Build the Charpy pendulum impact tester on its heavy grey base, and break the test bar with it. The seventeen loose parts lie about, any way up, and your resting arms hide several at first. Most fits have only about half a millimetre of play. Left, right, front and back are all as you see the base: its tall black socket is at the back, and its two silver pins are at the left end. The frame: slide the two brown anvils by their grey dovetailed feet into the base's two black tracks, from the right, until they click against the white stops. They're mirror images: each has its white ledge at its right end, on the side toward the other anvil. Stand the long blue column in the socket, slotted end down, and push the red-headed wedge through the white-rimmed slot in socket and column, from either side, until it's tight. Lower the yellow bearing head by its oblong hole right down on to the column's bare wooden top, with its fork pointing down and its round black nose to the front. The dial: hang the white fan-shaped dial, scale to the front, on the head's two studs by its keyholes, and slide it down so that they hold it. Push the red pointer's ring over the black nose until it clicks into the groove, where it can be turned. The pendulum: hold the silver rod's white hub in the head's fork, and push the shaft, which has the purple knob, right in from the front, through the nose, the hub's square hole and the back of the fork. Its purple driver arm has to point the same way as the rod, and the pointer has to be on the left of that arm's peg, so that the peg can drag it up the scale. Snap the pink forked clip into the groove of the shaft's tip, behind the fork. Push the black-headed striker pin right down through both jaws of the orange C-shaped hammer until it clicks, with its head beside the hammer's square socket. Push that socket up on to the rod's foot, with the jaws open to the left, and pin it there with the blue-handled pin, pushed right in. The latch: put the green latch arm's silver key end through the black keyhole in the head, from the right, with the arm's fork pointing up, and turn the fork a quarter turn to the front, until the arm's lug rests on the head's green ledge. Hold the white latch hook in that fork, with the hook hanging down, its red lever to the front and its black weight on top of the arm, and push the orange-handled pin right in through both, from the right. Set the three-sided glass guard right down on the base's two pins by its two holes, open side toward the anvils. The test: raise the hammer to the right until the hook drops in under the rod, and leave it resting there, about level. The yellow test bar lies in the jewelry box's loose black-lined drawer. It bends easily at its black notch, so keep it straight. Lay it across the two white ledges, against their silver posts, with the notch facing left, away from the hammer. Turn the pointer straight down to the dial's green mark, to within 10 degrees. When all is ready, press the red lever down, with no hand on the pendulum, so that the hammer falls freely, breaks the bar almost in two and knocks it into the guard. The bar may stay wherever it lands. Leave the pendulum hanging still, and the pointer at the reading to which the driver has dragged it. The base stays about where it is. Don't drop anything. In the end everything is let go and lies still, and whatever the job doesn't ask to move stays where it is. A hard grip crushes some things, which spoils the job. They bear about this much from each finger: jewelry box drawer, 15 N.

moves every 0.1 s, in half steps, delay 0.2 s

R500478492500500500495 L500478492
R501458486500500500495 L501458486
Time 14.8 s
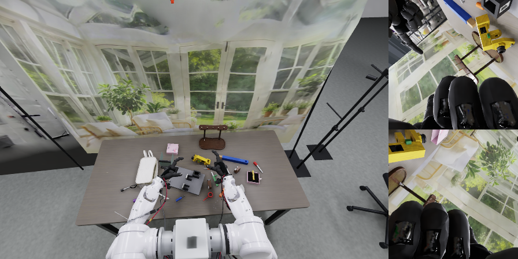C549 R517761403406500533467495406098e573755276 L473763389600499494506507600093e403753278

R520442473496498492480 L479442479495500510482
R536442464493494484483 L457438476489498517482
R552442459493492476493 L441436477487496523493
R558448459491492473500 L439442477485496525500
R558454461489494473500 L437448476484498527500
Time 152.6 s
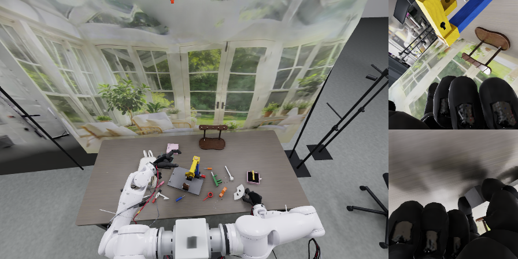C549 R581813364441572537446499416030e612707299 L467734389597519484514508599073e394747286

hold
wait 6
R500500500500500498471
R500500500500500498471
R500500500500500500485
R500500500500500500485
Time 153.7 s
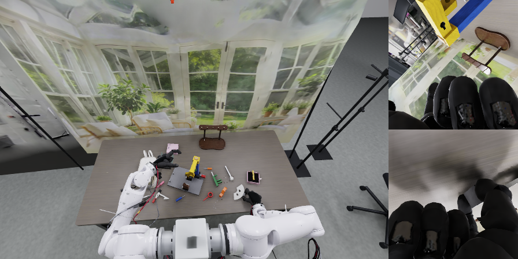C549 R580813365442572537446500416019e612707299 L467734389597519484514508599073e394747286

R500500500500500500485
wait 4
R500478500 L502482472498500500460
R500456500 L503464444498502500460
R490442499495502510490 L522474433494508492470
R478440497489504519490 L539494440487514483491
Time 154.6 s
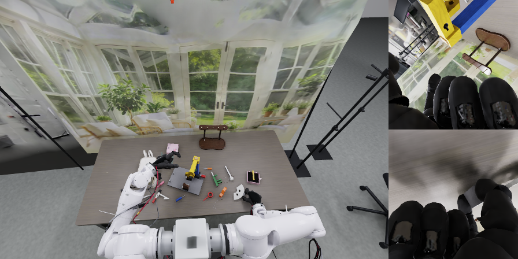C549 R580812365442572537446499416019e612706298 L467733387597518485514509599052e394747285

R482456499491504516490 L532506462487512487500
R480462499489506517490 L536510464485512485500
R468464494481506525490 L547512457481516479500
R476470499489504517490 L536512466487512483500
R478468501489506517490 L534512468485512483500
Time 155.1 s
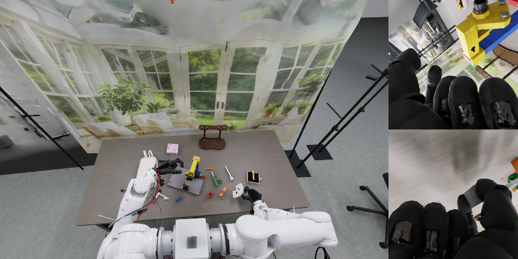C549 R575801363433567531445482419019e616696290 L475730374596504473526516595022e396749279

R468466494481506525490 L542514458479514479500
R460454496480506529490 L549518451475518475500
R462454498480508529490 L547518451473518474500
R462456496478508529490 L543520456473516474500
R462456496480506529490 L540522458471514474500
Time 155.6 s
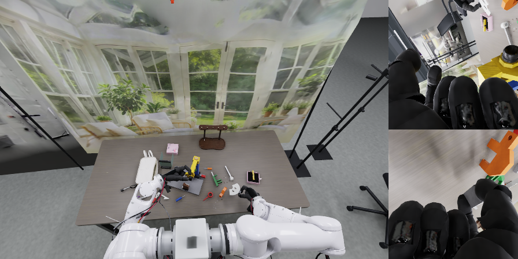C549 R568794361423558525446461425019e616691284 L485732365592484463540524589022e401752275

R462456496480506529490 L536528464471512476500e519508477
R462458494478506529490 L532530468469510476500e519506479
R462458496478506529490 L527536478469508476500
R462458496480508529490 L527540481467508476500
R462458496480508529490 L523548489467506478500
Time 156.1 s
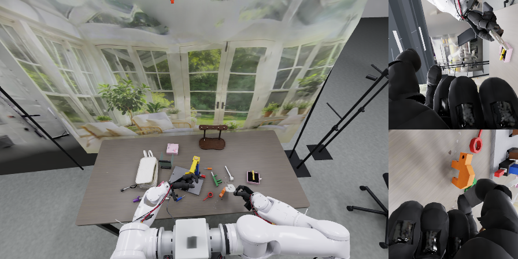C549 R557783359410539520458431442019e616687278 L494738355579452462557534575022e408755269

R460460494478506529490 L520552493465504480500
R462460494478506527490 L516558497465502480500
R462460494480506527490 L514560499465502480500
R462460494480506529490 L510568507465500484500
R462462494478506529490 L507572514467500486500
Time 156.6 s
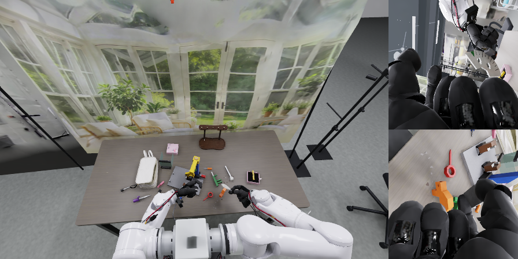C549 R547774356404518520475412460019e616686276 L499750353566429476567542561022e415757267

R464462494478506527490 L504564534478500491500
R462464494480506527490 L503552552492500498500
R474476495487504517490 L499528546
R472476494487502519490 L501510520
R464466492481504525490
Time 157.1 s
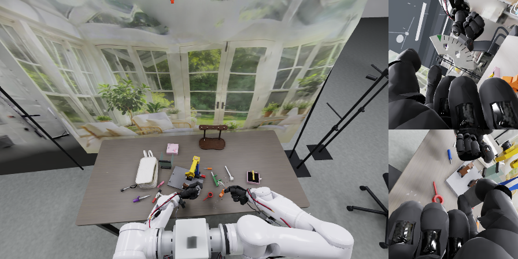C549 R539766355403500524495403478019e616686276 L500764359560421490570547553022e421759270

R460462492478506529490
R458462492478506529490
R459464490478506529490
R459464490478506529490
R474478493487502517490
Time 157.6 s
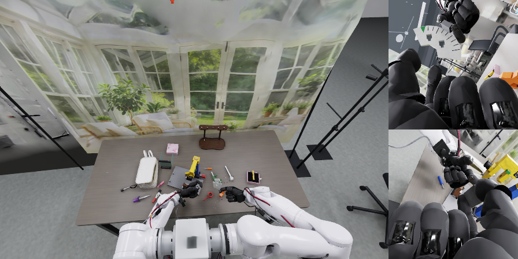C549 R530757353407482531518402496019e616687277 L500765362561421490570547553022e422759273

R478482493489502515490
R476478493485504517490
R472478490485502517490
R482488495491500512490
R486490495493502510490
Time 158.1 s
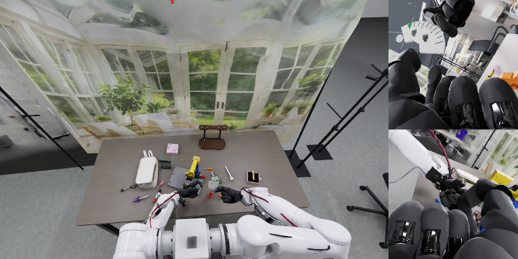C549 R523750351412471538535407508019e616687278 L500765362560421490570547553022e422759273

R488490497493502510490
R486490495493502510490
R488490495492502508490
R488490495492502508490
R488490495494502508490
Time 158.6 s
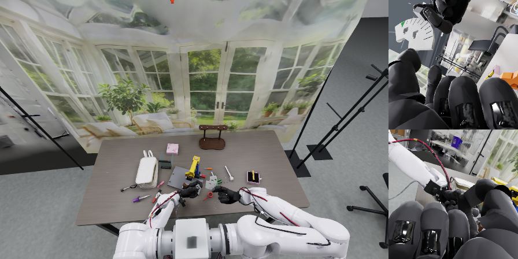C549 R520747350416466542543411513019e616688280 L500765362560421490570547553022e422759273

R488492495496502508490
R492496496496500506490
R496500498
hold
hold
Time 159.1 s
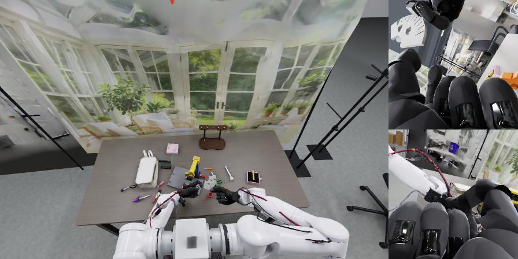C549 R518745350418464544547413517019e616688280 L500765362560421490570547553022e422759273

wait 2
L510490497498498498500
L520478493494494496500
L527472487494494496500
L527472485494496496500
L521478491
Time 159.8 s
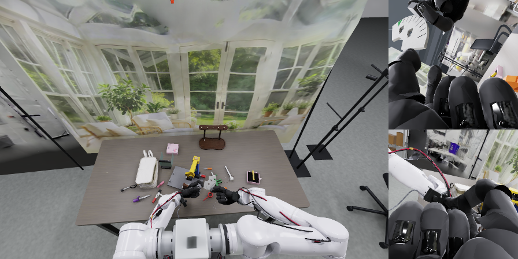C549 R518746350418463544548414517019e616688280 L502763362560420492570547554022e423759271

L514484495
L510486499
L510486497
L512486497
L512488499
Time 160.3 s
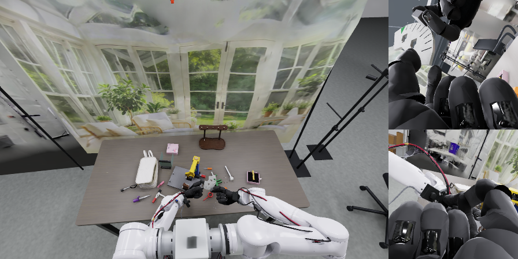C549 R518746350418463544548414517019e616688280 L506758360558419496570547554022e425759268

L508492498500500502491
L504494498500500502491
L504496498
hold
hold
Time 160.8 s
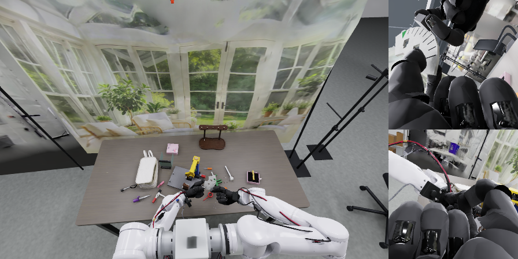C549 R518746350418463544548414517019e616688280 L509755360558419495570547554013e426759267

hold
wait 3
L500500500500500500488
L500500500500500500488
hold
hold
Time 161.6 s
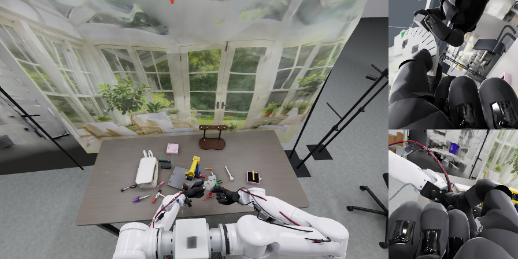C549 R518746350418464544548414517019e616688280 L509755359559419496570547554003e426759267

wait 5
R500500500502500500518
R500500500502500500518
R500500500500500500515
hold
hold
hold
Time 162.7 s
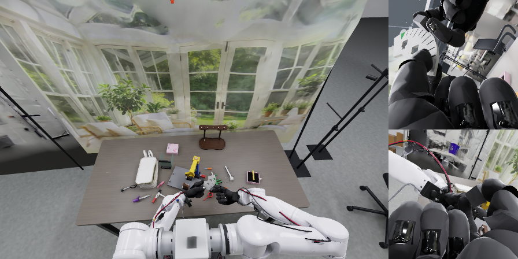C549 R518746350418463544548414517031e616688280 L509755360559419496569547554003e426759267

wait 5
R514506493
R527512485
R535516482
R529516484 L498500504
R523514485
R515508491
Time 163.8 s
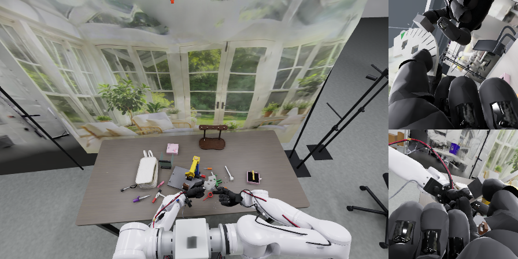C549 R522747347418463543548414516031e616687277 L509755359558419495570547554002e426759267

R512506493
R513506491
R515510491
R515510491
R513508491
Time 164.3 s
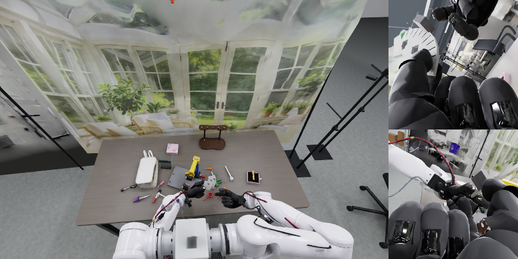C549 R525749346418463544548414516031e616686275 L509755359559419495570547554002e426759267

R511506491
R506504494
R504502496
hold
hold
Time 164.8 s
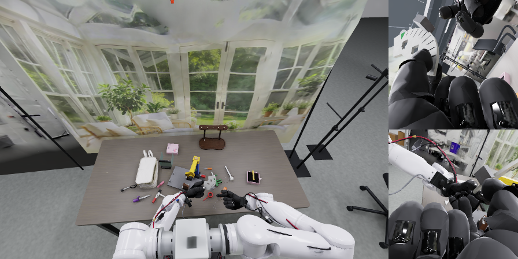C549 R528750344418463544548414517031e616685274 L509755359559419496570547554002e425759267

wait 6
L482492495511502511500
L466482492521506521500
L454476491526508528500
L457474490528508528500
L456478492526508528500
L458482492526508528500
